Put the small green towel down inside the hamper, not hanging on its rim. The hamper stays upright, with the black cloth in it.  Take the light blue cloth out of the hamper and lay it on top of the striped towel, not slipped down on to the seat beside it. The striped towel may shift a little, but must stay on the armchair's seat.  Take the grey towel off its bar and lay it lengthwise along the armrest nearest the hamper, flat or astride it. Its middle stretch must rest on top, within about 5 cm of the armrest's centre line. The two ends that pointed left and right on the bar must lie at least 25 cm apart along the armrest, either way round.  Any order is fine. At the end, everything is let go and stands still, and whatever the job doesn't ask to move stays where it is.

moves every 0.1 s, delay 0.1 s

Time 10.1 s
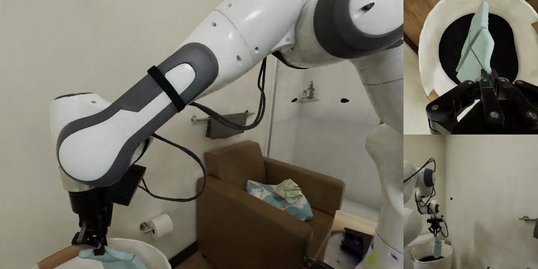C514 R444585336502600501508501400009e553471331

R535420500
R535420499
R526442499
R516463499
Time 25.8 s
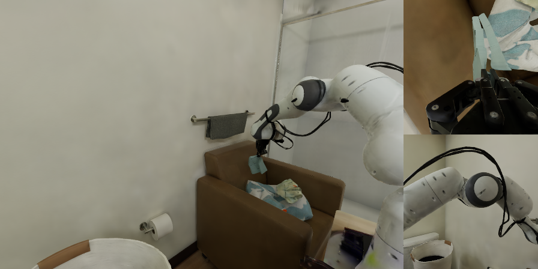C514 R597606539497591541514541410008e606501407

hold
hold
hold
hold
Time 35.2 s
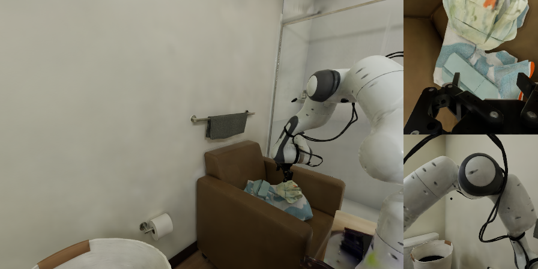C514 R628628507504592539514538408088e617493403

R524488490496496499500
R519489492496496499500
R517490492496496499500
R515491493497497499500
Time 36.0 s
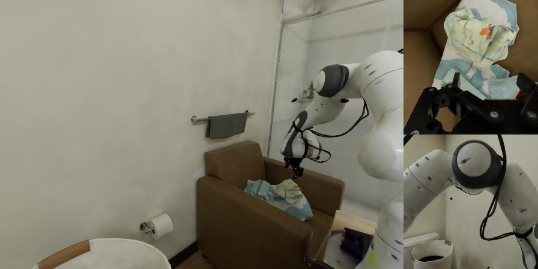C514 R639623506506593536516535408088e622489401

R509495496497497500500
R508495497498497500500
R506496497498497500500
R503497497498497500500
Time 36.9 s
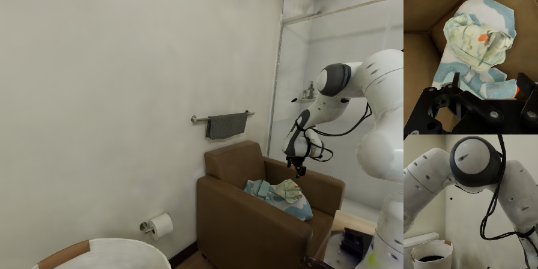C514 R642622506506594534518533407088e624489400

R500499498
hold
hold
R498501499
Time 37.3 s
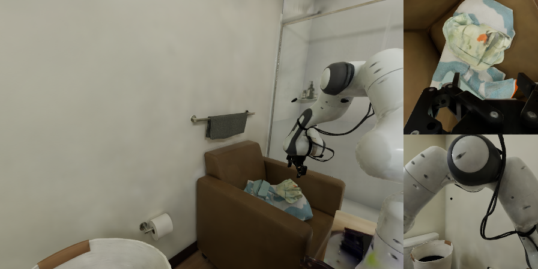C514 R642622506505594534518533407088e625488400

hold
hold
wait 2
R504508503499493497500
R508515506499486494500
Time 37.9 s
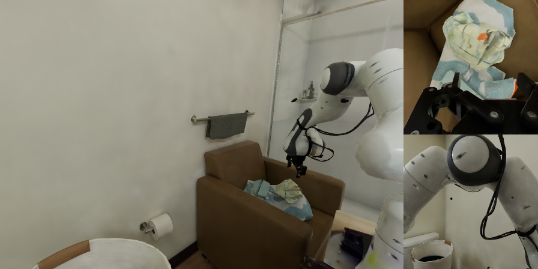C514 R642622506505594534520532407088e626489400

R512521510499481492500
R515527515499478492500
R515530518499477492500
R515531521499477492500
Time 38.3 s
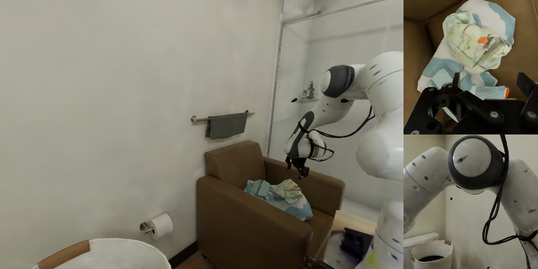C514 R645627506506594532544527414088e629493401

R514531522499477492500
R513530523499477492500
R513530523500477492500
R513530522500477492500
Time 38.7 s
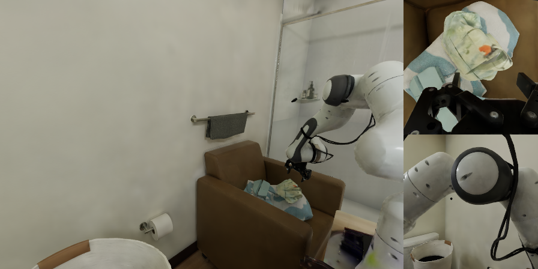C514 R649633510507594532563521425088e632500403

R514533523500477492500
R514536523499477492500
R512540525500480493500
R511542525500483494500
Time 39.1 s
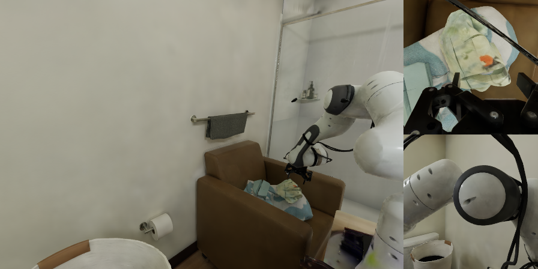C514 R653642514507595532582512444088e636511405

R507535522501489497500
R505533520501493498500
R504530519501495499500
R503527517501496499500
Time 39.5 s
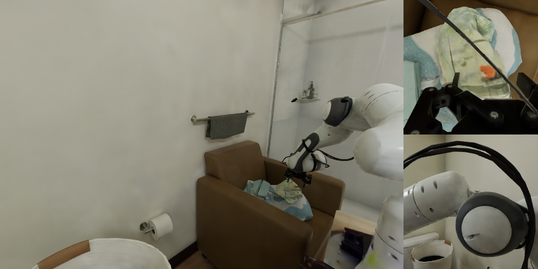C514 R655649517507595532586510450088e637519406

R502522515
R501520513
R501519512
R500518511e504530498
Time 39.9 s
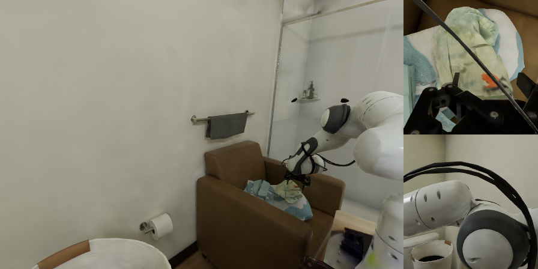C514 R655653519507594532587509452088e638526407

R500518510e504529498
R500518509
R501518508
R500517508
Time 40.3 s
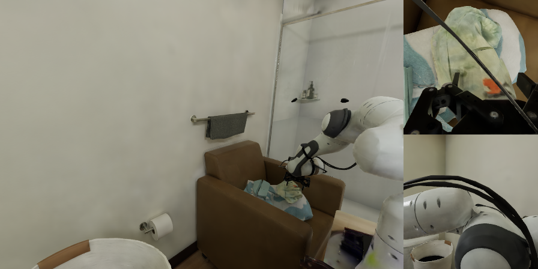C514 R656656521507594532588509453088e638530406

R498514507
R498511506
R498509505
R498508504
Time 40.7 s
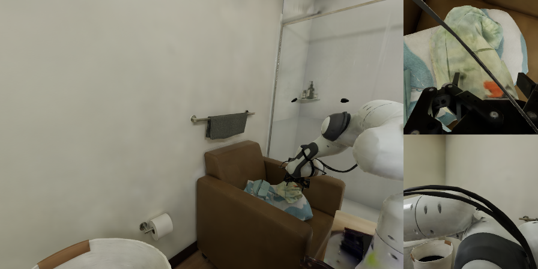C514 R656657521507594532588510453088e638533406

R498508504
R498508503
R498508503
R498506502
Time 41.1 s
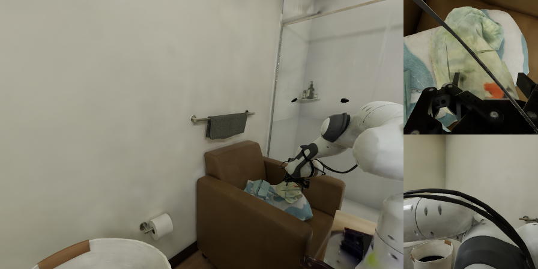C514 R656658522507594533588510453088e638534406

R499504501
R499503500
R499501500
hold
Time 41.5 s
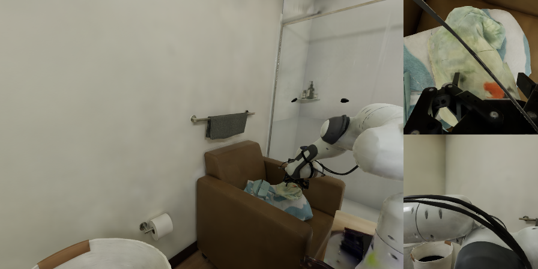C514 R656659522507594533587511452088e638536406

hold
hold
hold
hold
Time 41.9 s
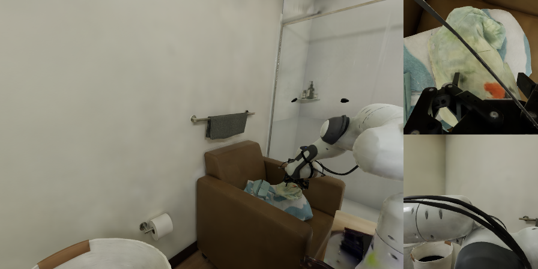C514 R655659523507594533587511452088e638536406

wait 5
R501500499500500500460
R501500499500500500460
R501500499500500500460
R501500499500500500460
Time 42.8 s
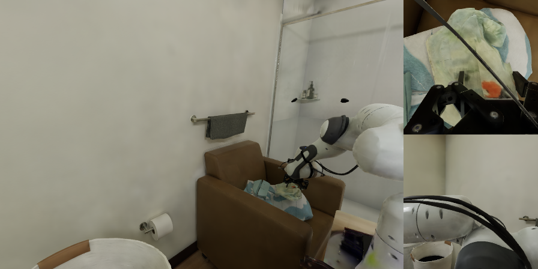C514 R656659523507594533587510452065e638536406

R500500499500500500460
R500500499500500500460
R499500499500500500460
R498500500500500500462
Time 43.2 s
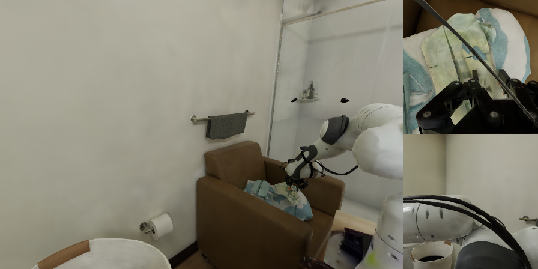C514 R656660522508594533587510452032e638536406

R497500500500500501468
R497499500500500501469
R497500500500500501469
R497500500
R497499500
R497500500
R498500500
R498500500
R498500500
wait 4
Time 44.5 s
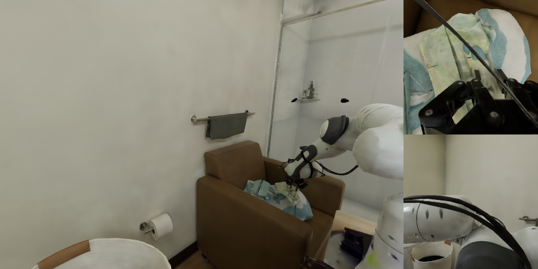C514 R655659523507594533587510452030e638535406

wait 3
R500477498
R499453497
R496431494500501500490
R495416490499502500490
R493411483498504501472
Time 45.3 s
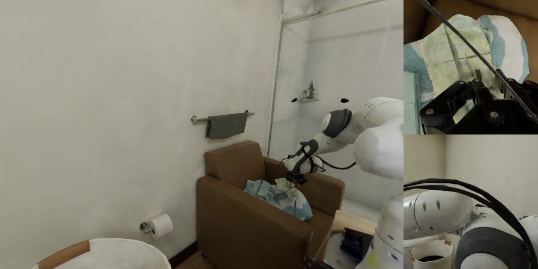C514 R653644524506594534586512451017e638522406

R493411475497505501479
R493413468496507502487
R492415463495509502495
R492416462495510503500
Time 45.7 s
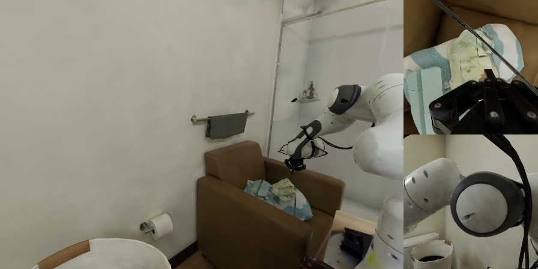C514 R648621521505595532583514446000e638501401

R491417462495510503500
R492417462496510503500
R493417463496511503500
R499439470497508501500
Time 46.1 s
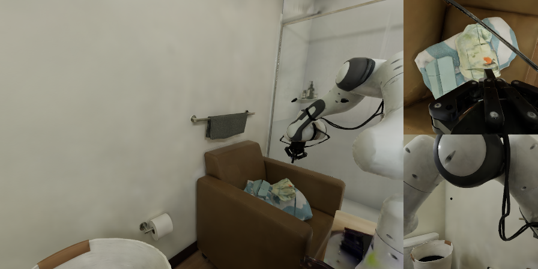C514 R643601514503596529578516439000e636485395

R504461478498506500500
R508481486499504499500
R510493492
R511496496
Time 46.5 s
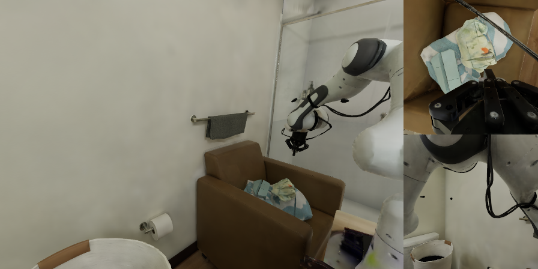C514 R641593509504596526576514437000e634476389

R511494499
R510493500
R507493501
R504495501
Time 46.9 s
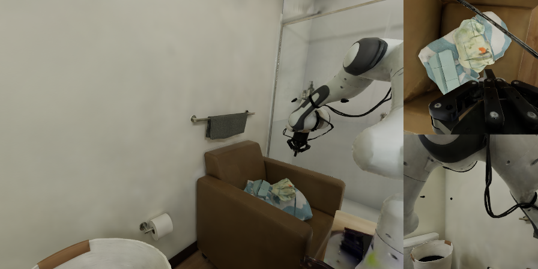C514 R644592509504596526575514435000e634476389

R502497500
hold
hold
hold
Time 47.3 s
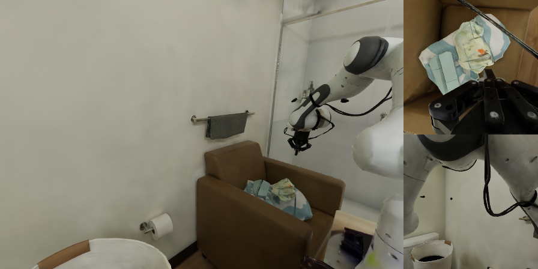C514 R645591509505596526575514435000e634475388

hold
R499500502
R499500502
R499500502
R499500502
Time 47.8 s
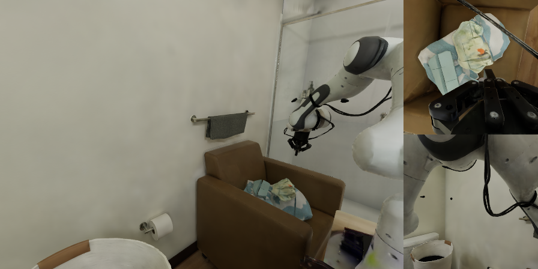C514 R644592509505596526575514435000e634475388

hold
hold
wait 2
R501510500502507503540
R501520498502514505540
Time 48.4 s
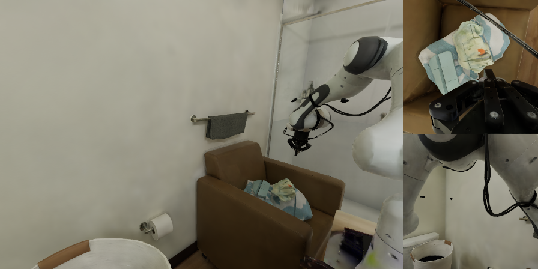C514 R644592509505596527574515434002e633476389

R500530496503520506540
R499537495503522507538
R498540496503523508528
R498541496503523508519
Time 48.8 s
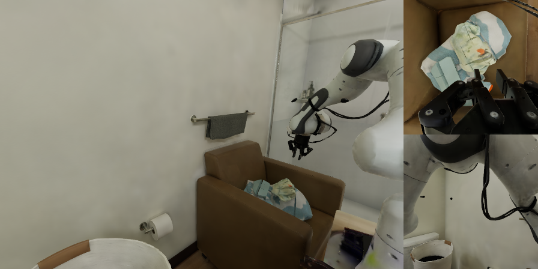C514 R645599507505596529557521421039e633477390

R498540497503524508510
R498540497503524508500
R498539497503524508500
R498539497503524508500
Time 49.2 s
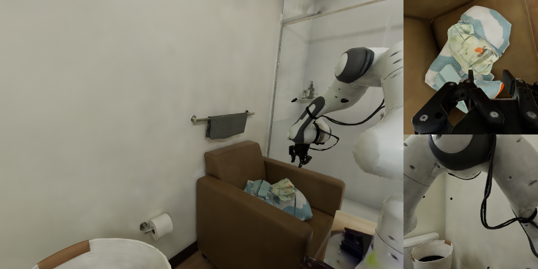C514 R645609505505595530534527410050e631481394

R498540497502524508500
R498540497502524508500
R497540497503523508500
R497541498503523508500
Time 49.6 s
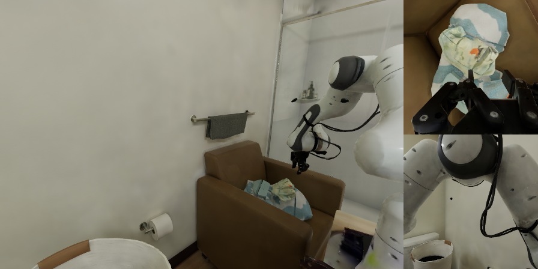C514 R645619504505595532508531405050e629486398

R497539497503522507500
R497536497502520506500
R497531499502517505500
R497523501501511504500
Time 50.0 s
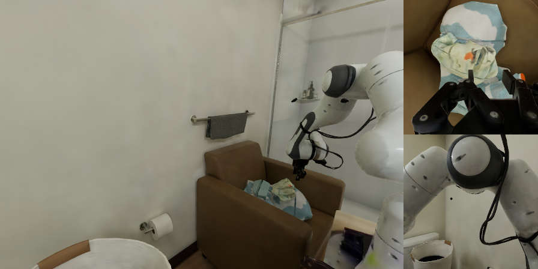C514 R645628502506594533485533407050e628491401

R497520502501508503500
R498518502501507503500
R498518503501507503500
R498519503501507503500
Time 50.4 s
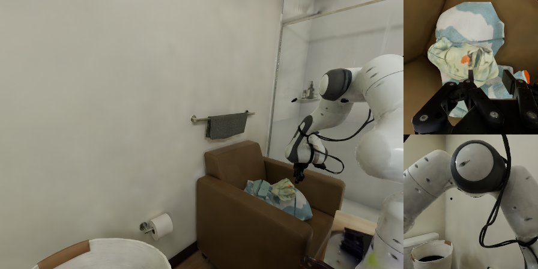C514 R645631501506594533476534409050e626493402

R497520503501507503500
R497520503501507503500
R497518504501505502500
R497515505501503501500
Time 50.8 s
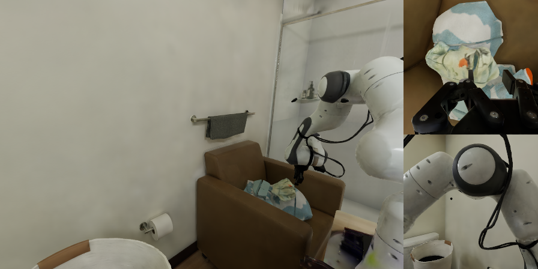C514 R645634501507594534468534411050e626495403

R497513505
R497511505
R497510505
R497510505
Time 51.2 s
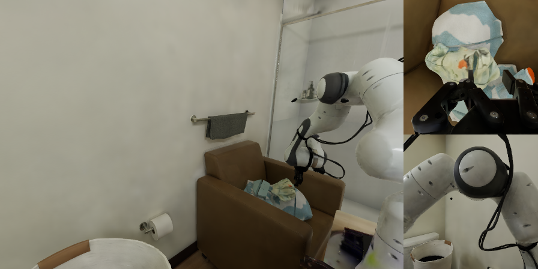C514 R645635501507594534467534412050e626496403

R497510505
R497509504
R497507503
R498504503
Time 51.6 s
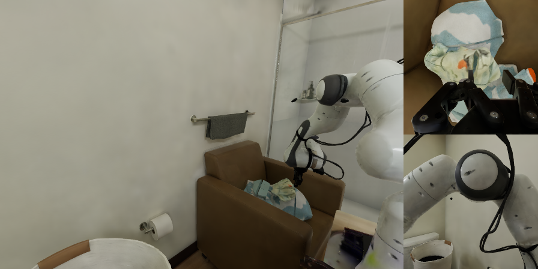C514 R645637501507594534467534412050e626497404

R499501502
hold
R499498500
R499498499
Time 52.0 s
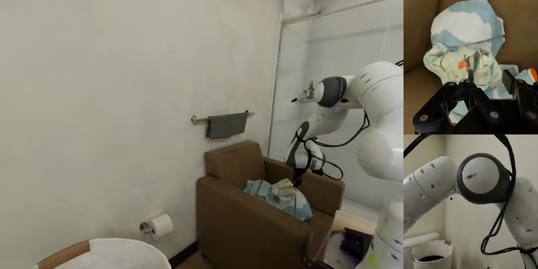C514 R645637502507594534467535412050e625499405

R499498498
R499499498
R499499498
R499499498
R499499498
R499499498
R500499498
R500499498
R500499498
R500513500496503500500
R500528503493507499500
R500530504493507499500
R501535509493507498500
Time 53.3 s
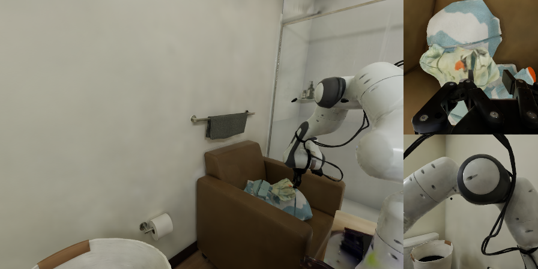C514 R644642501508595529462530412050e624501406

R501537512494506497500
R503535514495505497500
R505533515496504497500
R504524513498502498500
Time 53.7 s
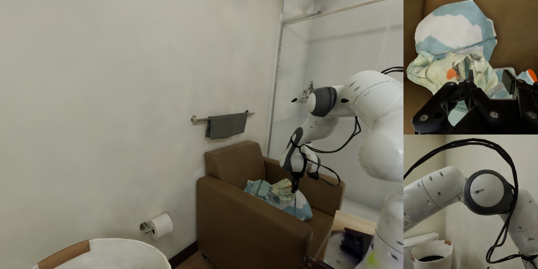C514 R644650502510596525459526413050e621508408

R505521512
R506519511
R505518510
R505515509
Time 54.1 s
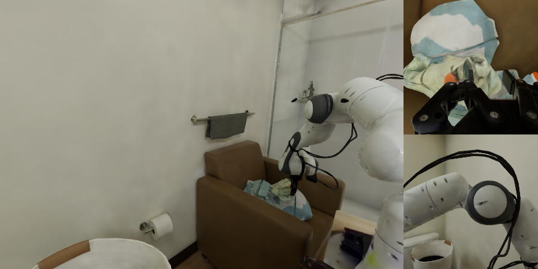C514 R644654504510596525458527413050e621513409

R504514508
R504514507
R504514507
R505515507
